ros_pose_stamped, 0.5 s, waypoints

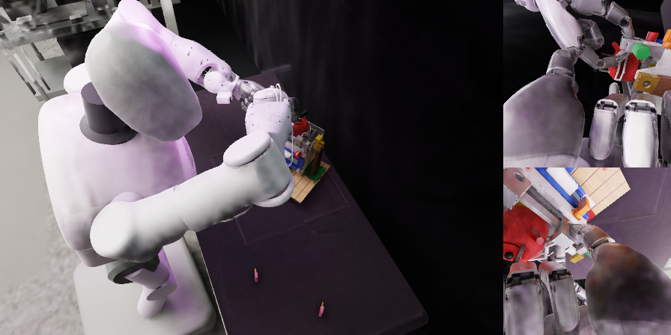R 496 71 224, 14 -11 -98, -86 -50 -7, 16, tips -47 -82 193, -45 -106 194, -27 -77 96, -7 -80 91, 11 -88 81. L 486 152 256, 6 -99 11, 65 -4 -76, 67, tips -57 57 196, -57 136 197, -27 77 97, -6 80 92, 12 87 83. Camera 120 -559 1063, 22 52 -83, 92 -40 -1
right_pose: {position: {x: 0.4959, y: 0.0711, z: 0.2239}, orientation: {x: 0.862, y: -0.498, z: 0.090, w: 0.012}}
right_gripper: {position: 0.0156}
right_thumb: {thumb_x: -0.0468, thumb_y: -0.0817, thumb_z: 0.1931}
right_index: {index_x: -0.0450, index_y: -0.1055, index_z: 0.1936}
right_middle: {middle_x: -0.0271, middle_y: -0.0773, middle_z: 0.0964}
right_ring: {ring_x: -0.0066, ring_y: -0.0798, ring_z: 0.0911}
right_little: {little_x: 0.0110, little_y: -0.0879, little_z: 0.0810}
left_pose: {position: {x: 0.4860, y: 0.1517, z: 0.2559}, orientation: {x: 0.211, y: 0.634, z: -0.689, w: 0.281}}
left_gripper: {position: 0.0672}
left_thumb: {thumb_x: -0.0573, thumb_y: 0.0571, thumb_z: 0.1964}
left_index: {index_x: -0.0570, index_y: 0.1362, index_z: 0.1972}
left_middle: {middle_x: -0.0272, middle_y: 0.0771, middle_z: 0.0972}
left_ring: {ring_x: -0.0065, ring_y: 0.0805, ring_z: 0.0924}
left_little: {little_x: 0.0120, little_y: 0.0873, little_z: 0.0833}

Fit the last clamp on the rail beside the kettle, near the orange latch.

right_pose: {position: {x: 0.4979, y: 0.0679, z: 0.2194}, orientation: {x: 0.862, y: -0.499, z: 0.095, w: 0.007}}
right_gripper: {position: 0.0000}
right_thumb: {thumb_x: -0.0469, thumb_y: -0.0815, thumb_z: 0.1932}
right_index: {index_x: -0.0450, index_y: -0.1056, index_z: 0.1937}
right_middle: {middle_x: -0.0270, middle_y: -0.0772, middle_z: 0.0966}
right_ring: {ring_x: -0.0066, ring_y: -0.0799, ring_z: 0.0909}
right_little: {little_x: 0.0110, little_y: -0.0880, little_z: 0.0809}
left_pose: {position: {x: 0.4854, y: 0.1522, z: 0.2554}, orientation: {x: 0.211, y: 0.634, z: -0.689, w: 0.281}}
left_gripper: {position: 0.0703}
left_thumb: {thumb_x: -0.0572, thumb_y: 0.0575, thumb_z: 0.1964}
left_index: {index_x: -0.0568, index_y: 0.1357, index_z: 0.1972}
left_little: {little_x: 0.0120, little_y: 0.0874, little_z: 0.0831}
